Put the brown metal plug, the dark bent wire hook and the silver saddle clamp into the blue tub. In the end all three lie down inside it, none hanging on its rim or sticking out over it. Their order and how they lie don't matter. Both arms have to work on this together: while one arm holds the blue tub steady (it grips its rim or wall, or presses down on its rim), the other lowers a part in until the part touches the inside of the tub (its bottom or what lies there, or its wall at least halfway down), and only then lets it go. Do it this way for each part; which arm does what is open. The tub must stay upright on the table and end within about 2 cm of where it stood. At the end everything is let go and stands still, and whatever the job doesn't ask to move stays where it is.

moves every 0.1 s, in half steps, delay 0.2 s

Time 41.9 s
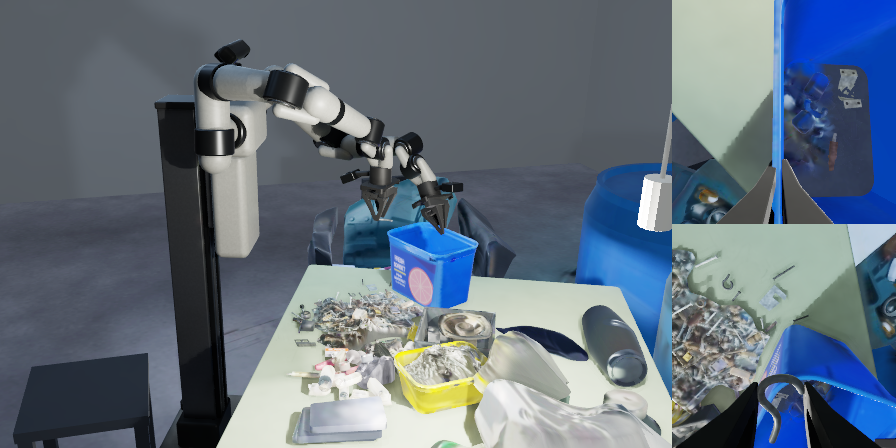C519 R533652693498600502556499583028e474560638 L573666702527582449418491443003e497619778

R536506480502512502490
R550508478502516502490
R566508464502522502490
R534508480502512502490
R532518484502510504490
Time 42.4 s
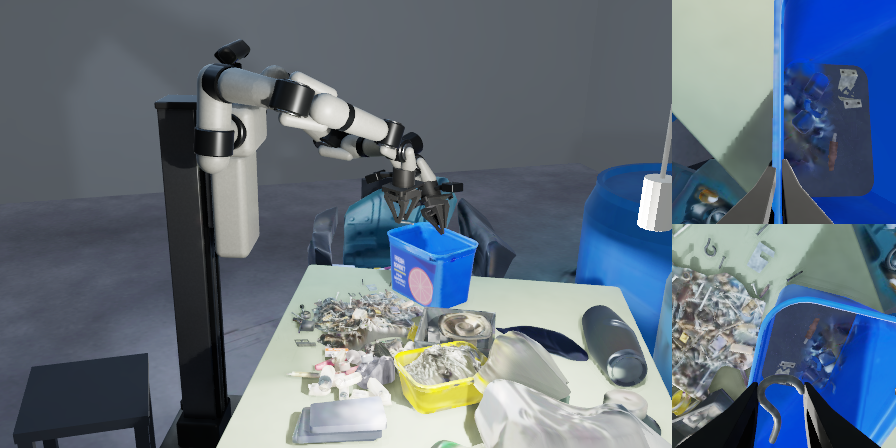C519 R545652686498600503568499574028e477564638 L573666702527582449418491443003e497619778

R546524481504512504490
R561528467504518504490
R544550477509512507490
R533568490513508509490
R522576500513504511490
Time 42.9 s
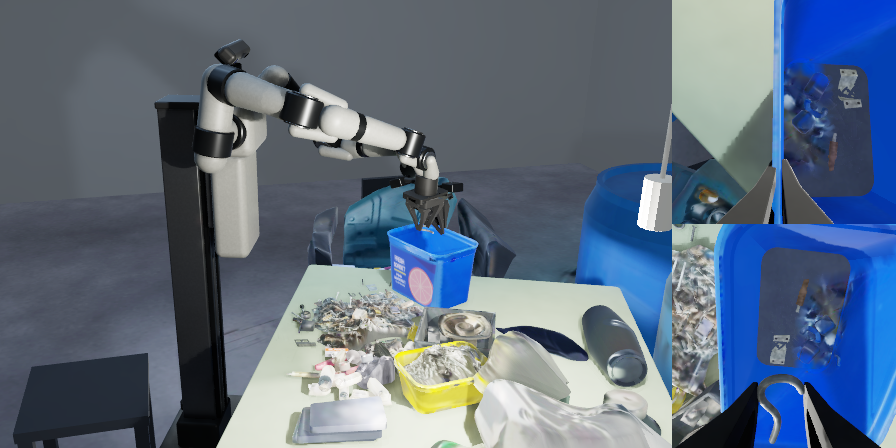C519 R557655679497600508577497564028e482572640 L573666702527582449418491443003e497619778

R506576513515502510490
R491574529517502512490
R486574538518500514490
R491548523511500509490
R486548520509502507490
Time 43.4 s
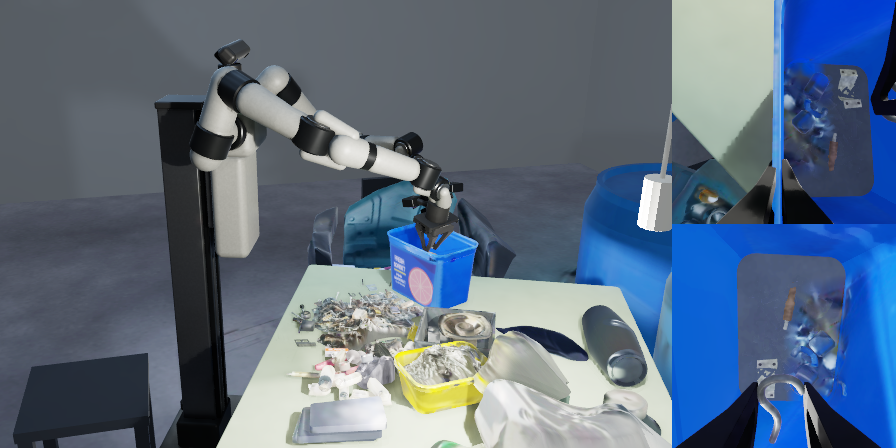C519 R561671681489597523580495560028e488586644 L573666702527582449418491443003e497619778

R485554526511504507490
R483564528511506509490
R485554524509504507490
R494540517506504501490e501534506
R499532510504504500490e500530504
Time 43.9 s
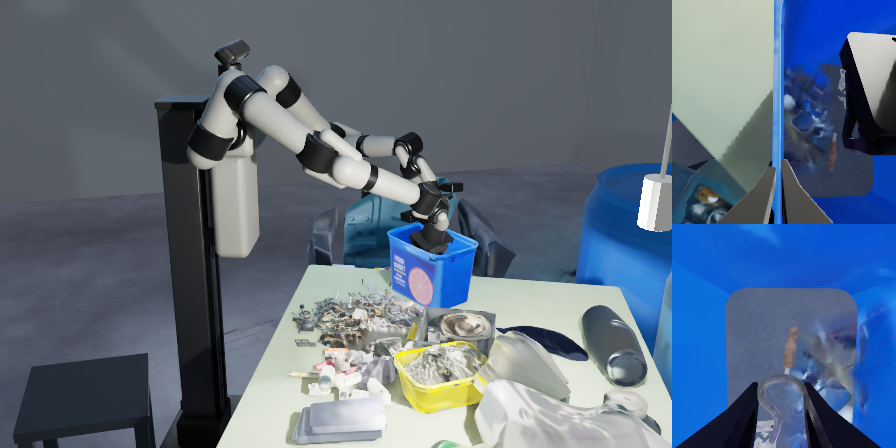C519 R557684687481593532582497557028e490596647 L573666702527582449418491443003e497619778

R497534508
R493534511502502502490
R497526508
R501520506504502498490
R502512504
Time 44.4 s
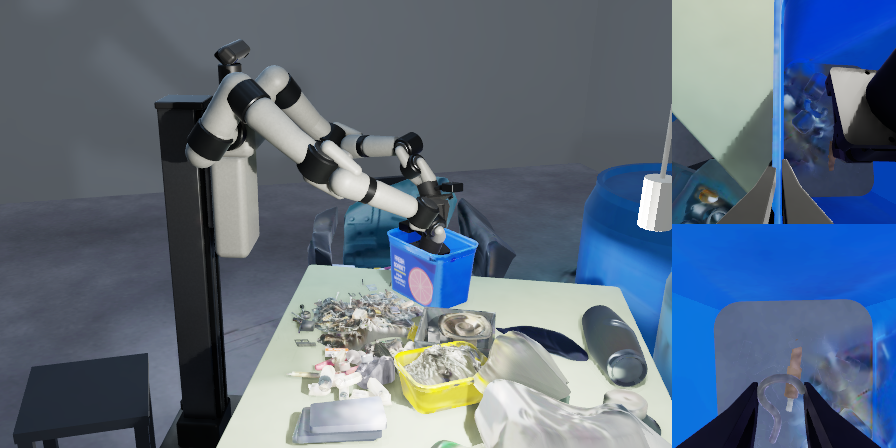C519 R555691689480591535583497555028e491602649 L573666702527582449418491443003e497619778

R502514502
R502514502
R502516502
R500516502
R498518502
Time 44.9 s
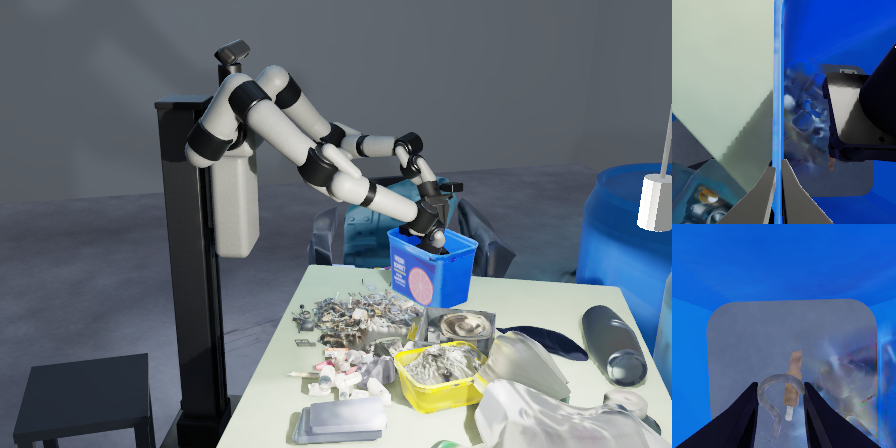C519 R556693689481591537584496554028e491604650 L573666702527582449418491443003e497619778

R496518502
R496518502
R494516501
R492516501
R492516501
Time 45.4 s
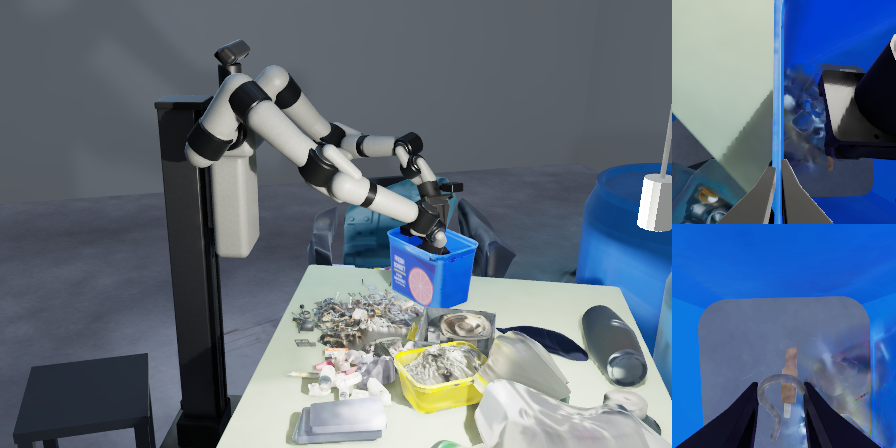C519 R557693689482591537584494554028e491604650 L573666702527582449418491443003e497619778

R492516501
R490514499
R490514499
R490514499
R490512499
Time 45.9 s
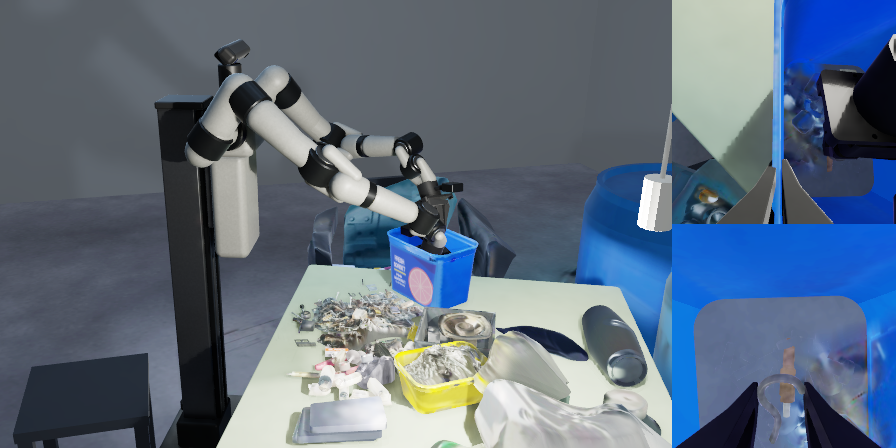C519 R557694690483591538584493554028e491605651 L573666702527582449418491443003e497619778

R490512499
R490514499
R492512499
R490512499
R490512499498498502514
R490512499498498502512
R492512499498500502510
R504498498
R506494499
R506494499
R504496500
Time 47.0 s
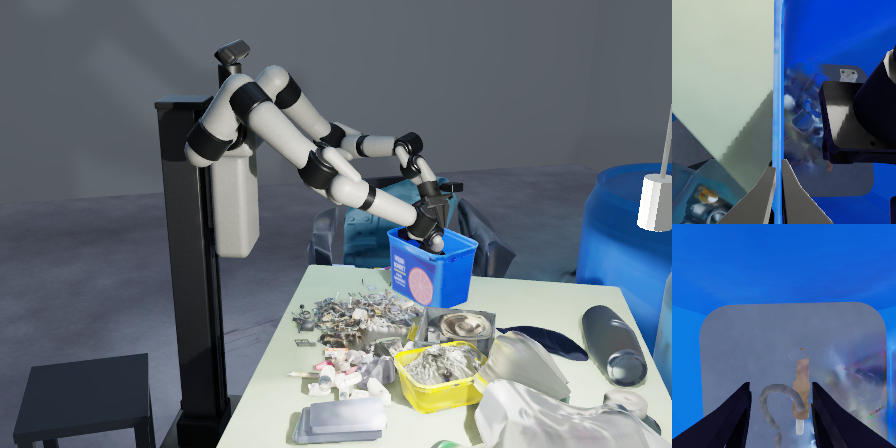C519 R555696690481591537584495555037e491605650 L573666702527582449418491443003e497619778

R504478498
R504458498
R511436495497494494500
R516426484491488493500
R511444487493490495500
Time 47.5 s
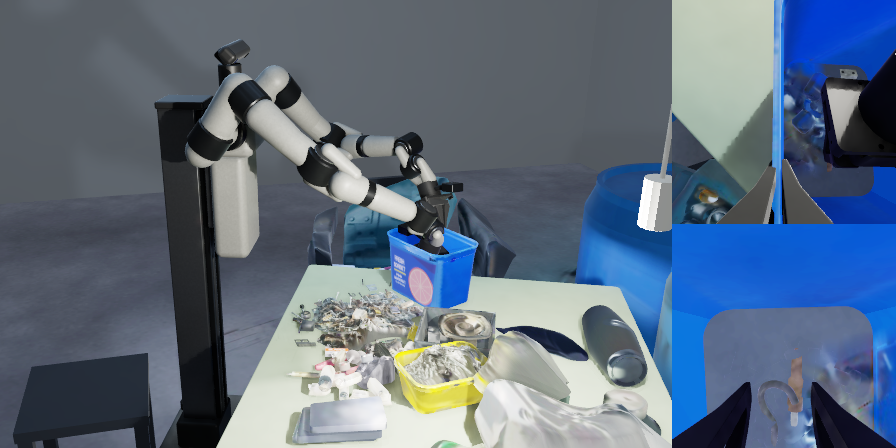C519 R556691690482591537583494555037e491603649 L573666702527582449418491443003e497619778

R512448481491492493500 L500500500500500500535
R509446471487490493500 L500500500500500502535
R510442467485492492500 L500500500500500500526
R514432466481500492500 L500502502502500500506
R506432467477506494500
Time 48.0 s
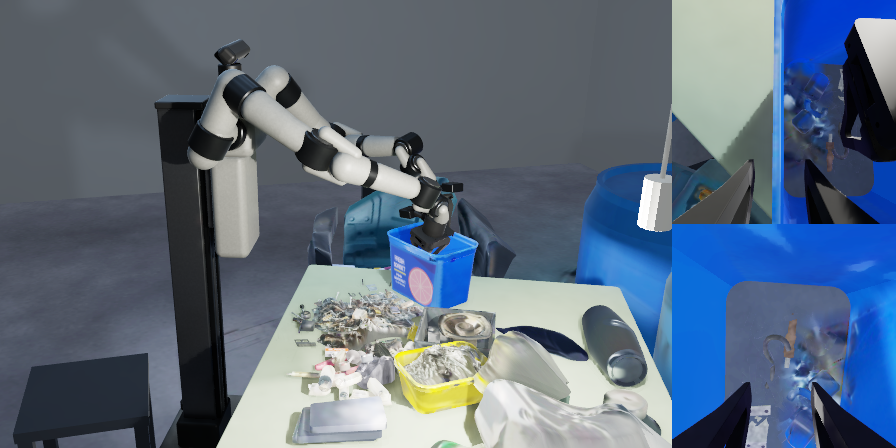C519 R559677685486595527578494562037e490592645 L573666702527582449418491443034e497619778

R501444474482506498500
R486442483483506496500 L497488506
R466442488481508492500 L493478513
R465444492485506492500e462444470 L492476515
R459434493489504487500e452438465 L493460527
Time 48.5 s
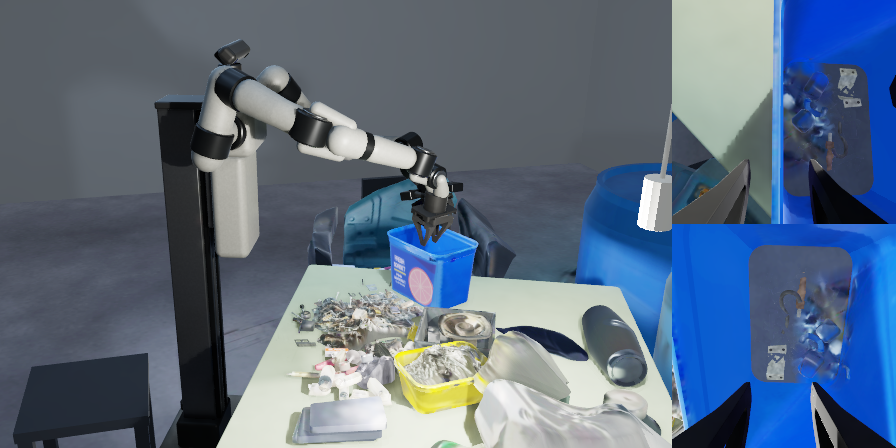C519 R558663679491599510581501559037e485579641 L572666702527582449418491443037e497618779

R437434491489504487500 L486448534
R447454496493502491500 L490446533
R475472497499502494500 L493456529
R485490496 L493468523
R480500500 L494474519
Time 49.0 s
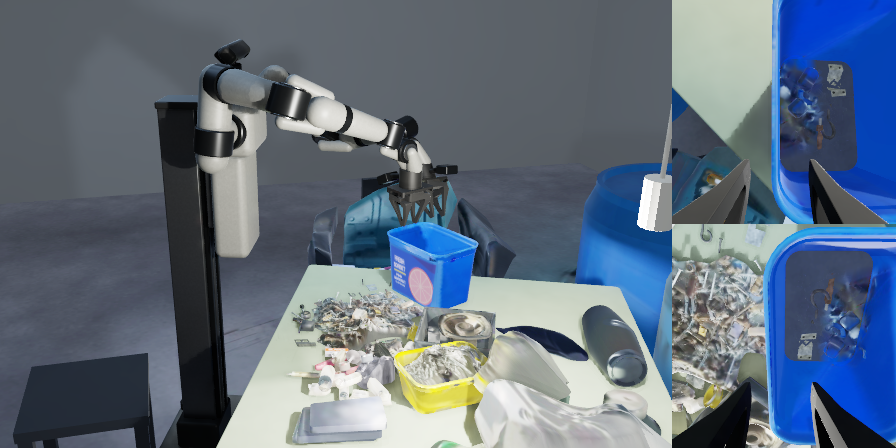C519 R547650678500600500582500557037e475565635 L569655707526581448418491444037e496615784

R486496502 L498476516
R492494503 L499484510e499478512
R496496504 L499486508e501476512
R498500504 L501488508
R496500504 L499492510
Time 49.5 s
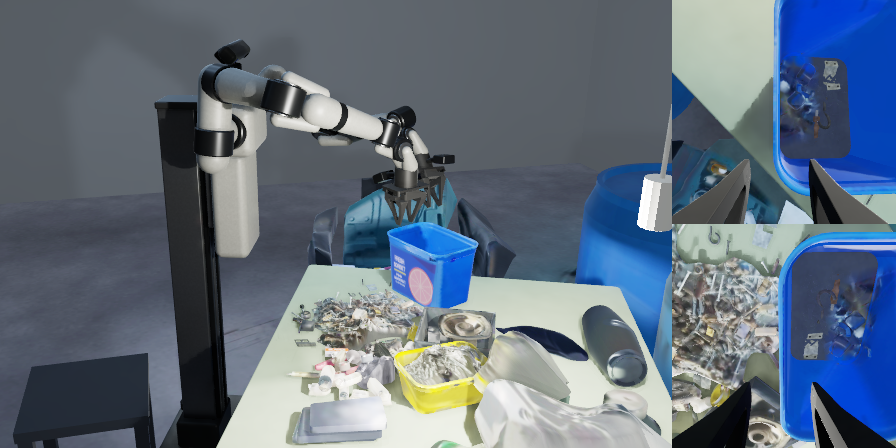C519 R544650677500600500582500557037e472563633 L567649710526582449418491444037e495612788

R496500504 L499490506
R496500504 L499488506
L499486508
L499488508e499478510
L501494506e501480508
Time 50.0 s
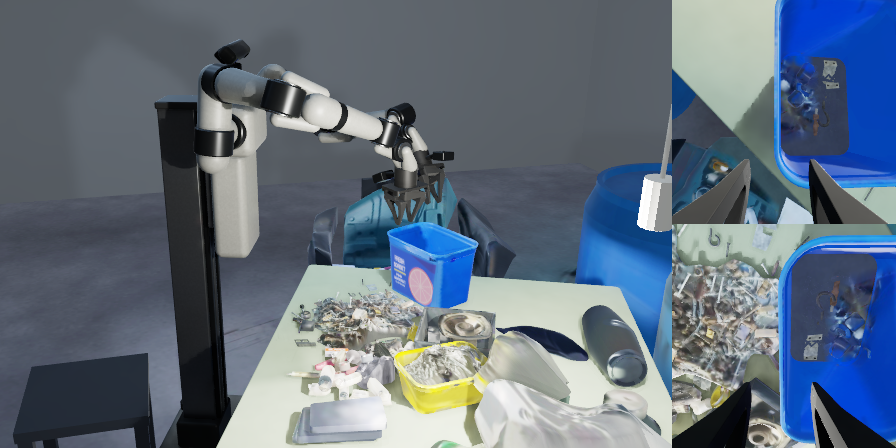C519 R544650677500600501582500557037e472563633 L567647712526582449418491444037e495610789

L504496504
L502502504
L502502504
hold
hold
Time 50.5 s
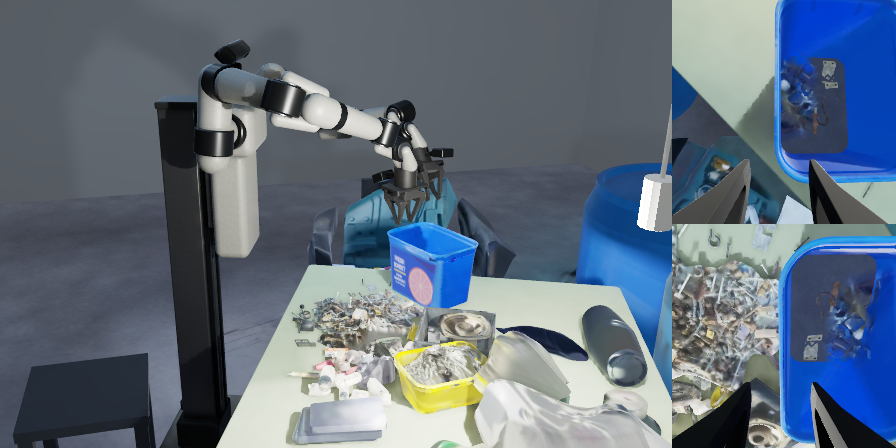C519 R543650678500600501582500557037e472563633 L567646712527582449418491443037e495608790

hold
hold
hold
hold
hold
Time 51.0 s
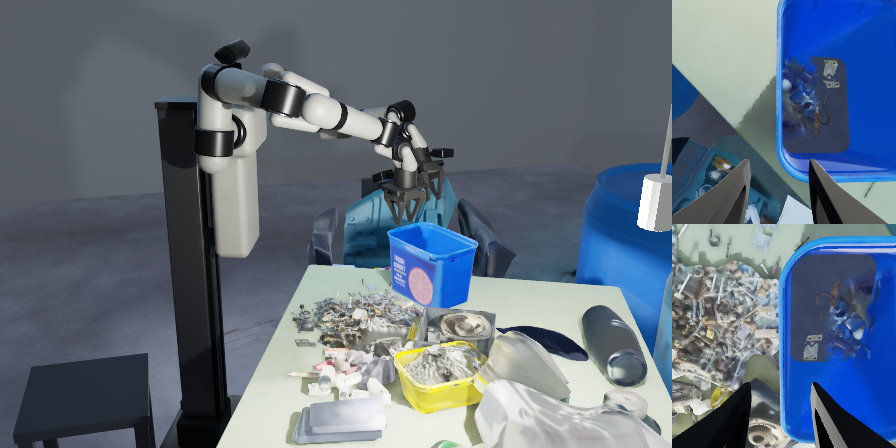C519 R543650678500600501582500557037e472563633 L567646712527582449418492443037e495607790

hold
hold
hold
hold
hold
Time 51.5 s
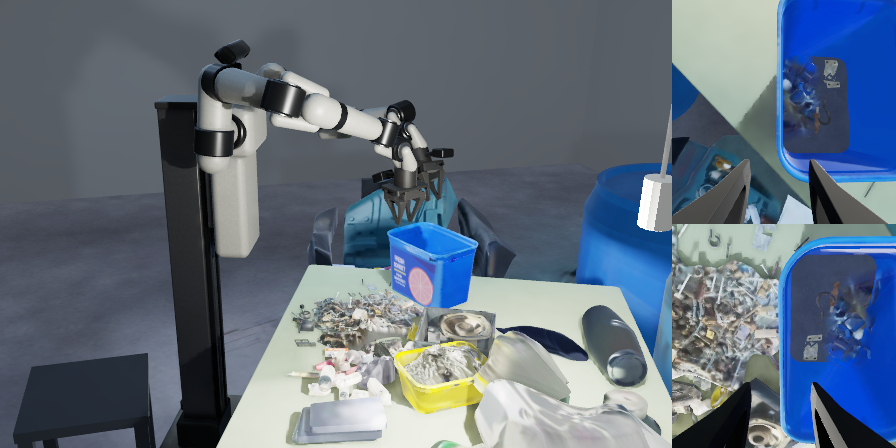C519 R543650678500600501582500557037e472563633 L567646712527582449418492443037e495607790

done
